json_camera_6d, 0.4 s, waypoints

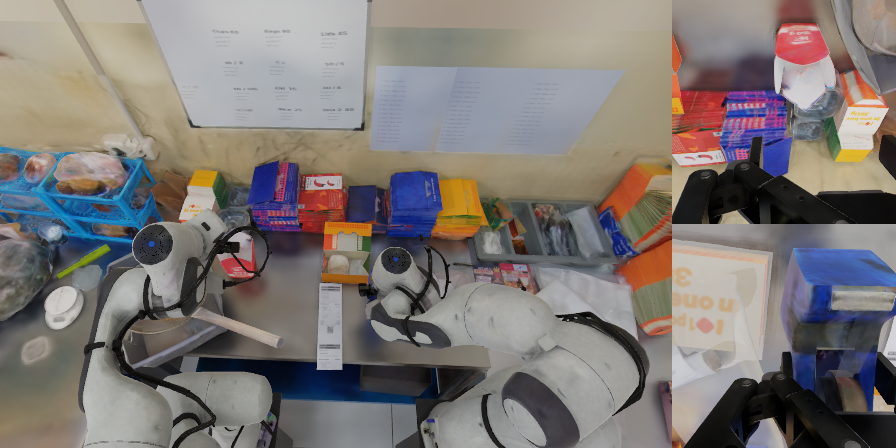R 135 223 1165, 0 41 91, -100 2 -1, 61. L -316 60 974, 0 7 100, -100 -4 0, 88. Camera 1230, -1 -57 -82
{"right": {"position": [0.135, 0.223, 1.165], "rotation": [0.018, 0.912, -0.410, -1.000, 0.016, -0.008], "gripper": 0.061}, "left": {"position": [-0.316, 0.060, 0.974], "rotation": [-0.039, 0.997, -0.073, -0.999, -0.039, 0.001], "gripper": 0.088}}

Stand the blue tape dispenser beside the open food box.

{"right": {"position": [0.133, 0.210, 1.172], "rotation": [0.254, 0.887, -0.386, -0.966, 0.213, -0.146], "gripper": 0.021}, "left": {"position": [-0.260, 0.069, 1.004], "rotation": [-0.242, 0.968, -0.069, -0.964, -0.232, 0.129], "gripper": 0.088}}
